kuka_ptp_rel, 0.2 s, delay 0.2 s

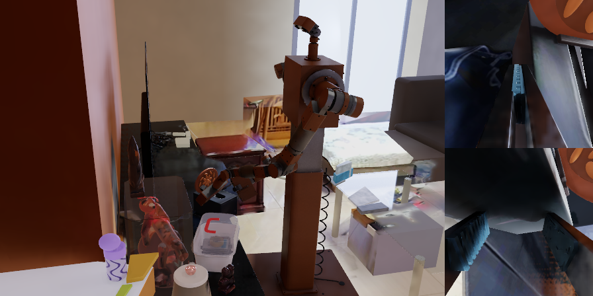R joints 72 -87 -87 -75 -46 -10 -14, 331 -311 69, 90 6 -44, 42 -47 78, 54. L joints -106 -118 145 -37 -4 27 -12, 446 -203 102, 29 -62 -73, -72 -64 25, 0. Camera 565 1774 1106, -10 -93 -34, -99 11 0

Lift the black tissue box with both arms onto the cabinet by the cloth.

R: PTP_REL {A1 -0.01, A2 0.41, A3 -0.42, A4 -0.24, A5 0.36, A6 0.67, A7 -0.40}
R: GRIP(54.8)
